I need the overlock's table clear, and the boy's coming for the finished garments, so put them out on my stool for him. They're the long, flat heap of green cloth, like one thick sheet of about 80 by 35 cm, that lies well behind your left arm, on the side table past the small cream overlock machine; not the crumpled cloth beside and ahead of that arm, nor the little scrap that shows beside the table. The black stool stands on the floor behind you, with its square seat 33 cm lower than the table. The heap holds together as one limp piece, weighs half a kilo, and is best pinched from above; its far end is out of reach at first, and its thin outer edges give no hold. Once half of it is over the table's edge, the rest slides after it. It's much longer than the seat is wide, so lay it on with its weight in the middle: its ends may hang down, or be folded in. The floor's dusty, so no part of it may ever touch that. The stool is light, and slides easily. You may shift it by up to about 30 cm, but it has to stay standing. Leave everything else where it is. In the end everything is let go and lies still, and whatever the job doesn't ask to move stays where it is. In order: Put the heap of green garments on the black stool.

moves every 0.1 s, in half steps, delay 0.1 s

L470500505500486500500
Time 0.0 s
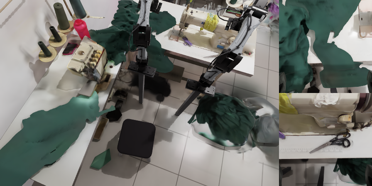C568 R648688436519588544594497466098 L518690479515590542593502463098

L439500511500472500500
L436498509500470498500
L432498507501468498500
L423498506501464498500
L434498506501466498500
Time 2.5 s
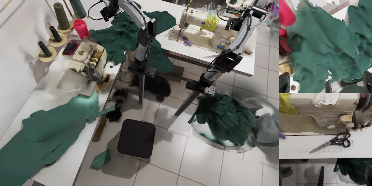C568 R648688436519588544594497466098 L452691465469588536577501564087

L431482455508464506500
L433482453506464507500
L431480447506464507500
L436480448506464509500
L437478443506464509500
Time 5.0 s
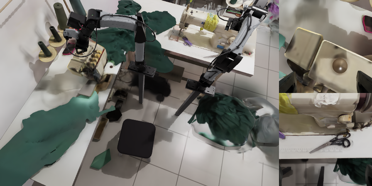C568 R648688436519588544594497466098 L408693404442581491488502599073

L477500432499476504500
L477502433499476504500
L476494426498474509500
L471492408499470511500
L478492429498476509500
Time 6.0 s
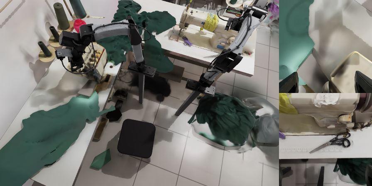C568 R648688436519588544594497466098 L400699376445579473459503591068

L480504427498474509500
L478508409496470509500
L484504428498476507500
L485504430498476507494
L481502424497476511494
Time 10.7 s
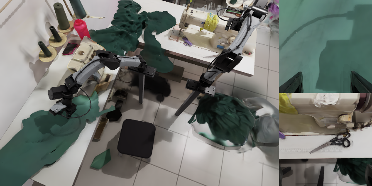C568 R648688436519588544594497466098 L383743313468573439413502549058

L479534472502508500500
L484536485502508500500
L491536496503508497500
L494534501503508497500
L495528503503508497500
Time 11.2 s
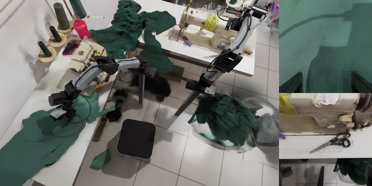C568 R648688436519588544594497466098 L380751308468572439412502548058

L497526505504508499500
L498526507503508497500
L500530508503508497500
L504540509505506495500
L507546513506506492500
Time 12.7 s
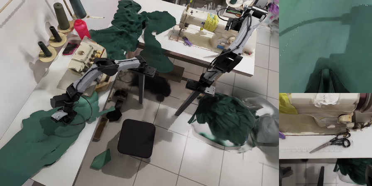C568 R648688436519588544594497466098 L380753305467570437412502547010

L500524518507508494491
L502522516507506494491
L502522516507506494491
L502522516507506494491
L501520514507506496491
L501520514507506496491
L499520515507506496491
L499520515507506496491
L499520515507506496491
L499520513507506496491
L499518513505506497492
L499518513505506497492
L499518513505506497492
L499518513505506497492
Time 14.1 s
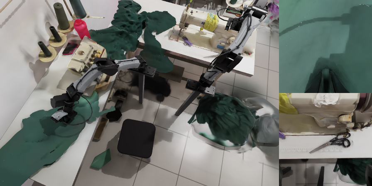C568 R648688436519588544594497466098 L380753305467570437412502548010

L499518513505506497492
L499518513505506497492
L499520511505506497492
L499518511505506497492
L495504503496506509492
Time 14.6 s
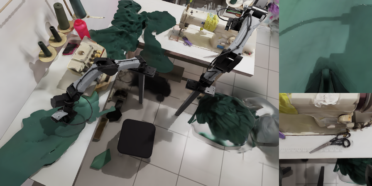C568 R648688436519588544594497466098 L381754305467570437412502548010

L490490494486506520492
L491478488480504528492
L489466482477502530492
L490452478473500533492
L490438469472498536492
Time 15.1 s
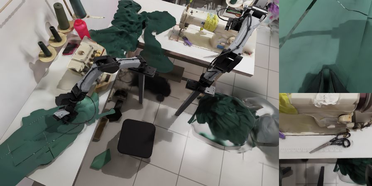C568 R648688436519588544594497466098 L378753306454557432415494552010

L497420464471496534492
L500400457473494533492
L505378452475492531492
L507356445473490531492
L506360449476490529492
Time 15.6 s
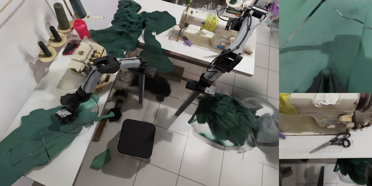C568 R648688436519588544594497466098 L377752303444544430419486556009

L516340449474486529492
L515344453476486527492
L515344453476484527492
L514346455476484527492
L512348458476484527492
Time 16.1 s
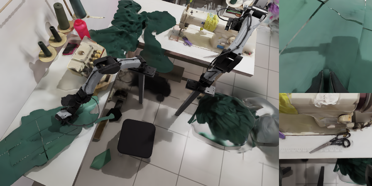C568 R648688436519588544594497466098 L377751302442543431420485558009

L512348458476484527492
L512350458475484525492
L513360460477484524492
L521360460479484524492
L540358463482484521492
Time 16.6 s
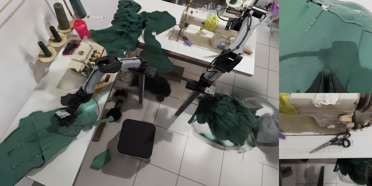C568 R648688436519588544594497466098 L378743300441537428420484557009

L555358466485484516492
L569368473491484513492
L574388482494486508492
L575420496497488505492
L572448509500490502492
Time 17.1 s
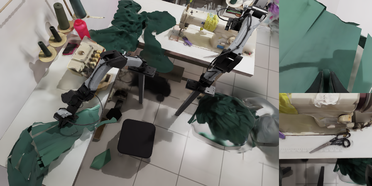C568 R648688436519588544594497466098 L390721292447527420415482550009

L547472515
L543476516502496501492
L544474518500496502492
L544472520501496504492
L527468516
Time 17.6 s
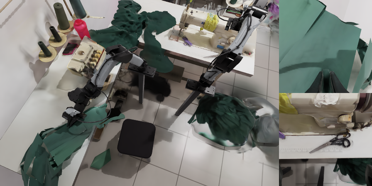C568 R648688436519588544594497466098 L404718293453530417412484544009

L522468513497498505492
L522470513499498504492
L524474513
L519472510499496504492
L515472511497498505492
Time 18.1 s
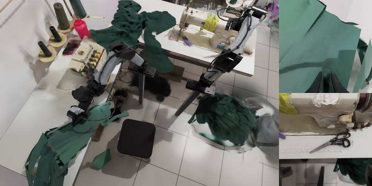C568 R648688436519588544594497466098 L410717294456531416410484541009

L513474509497498505492
L515476509497498505492
L516474508497496505492
L512474507498498507492
L506472507498498507492
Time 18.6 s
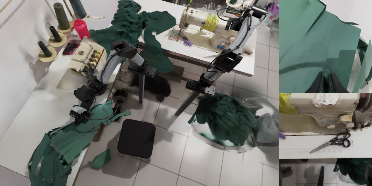C568 R648688436519588544594497466098 L413716295457532416410484540009

L501474506498498507492
L498476507498500507492
L498476507498500507492
L498478507497500505492
L498478507497500505492
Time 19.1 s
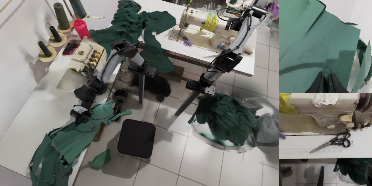C568 R648688436519588544594497466098 L414715295457531415410484540009

L497484505
L497492505
L495500503
L495502503
L496502501
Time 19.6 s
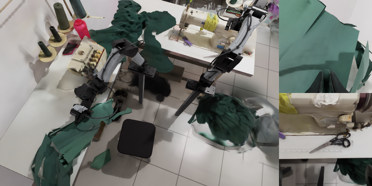C568 R648688436519588544594497466098 L415713295457530415410483539009

hold
L522506482500490500492
L547510464500480500492
L561512454500474500492
L580518441502468500492
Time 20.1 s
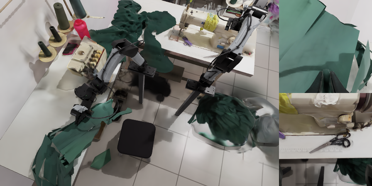C568 R648688436519588544594497466098 L416712294459529413409483537009

L591522434502464500492
L587526435502464500492
L585530436501464498492
L579536437503466497492
L571542437505470497492
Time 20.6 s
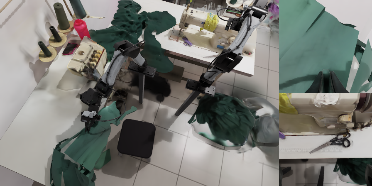C568 R648688436519588544594497466098 L434712284480527406403482516009

L571550435505470497492
L573546435503468497492
L564546441503474497492
L558556451501478498492
L558556453500480500492
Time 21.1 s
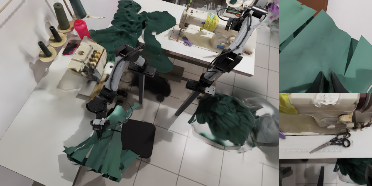C568 R648688436519588544594497466098 L447718276497530405401483498009

L560560459500480500492
L568580465505480497492
L569600471507480494492
L564610476511482493492
L561616479513484493492
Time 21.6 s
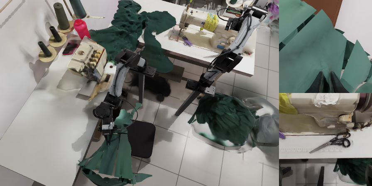C568 R648688436519588544594497466098 L459724269508525403403480487009

L562616483511484495492
L562610483509484496492
L559616490511482495492
L556622494511482493492
L547618499509484494492
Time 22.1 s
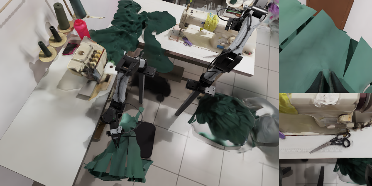C568 R648688436519588544594497466098 L468737267516525405404480478009

L543624506511486493492
L538630511511486495492
L532628515511488495492
L533630525513488495492
L533628535515490494492
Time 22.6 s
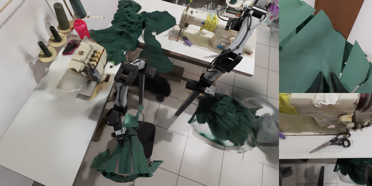C568 R648688436519588544594497466098 L474753268523525406406480471009

L534620539515490494492
L537604557517490496492
L539588573519490495492
L538572577517490496492
L534548580514490497492
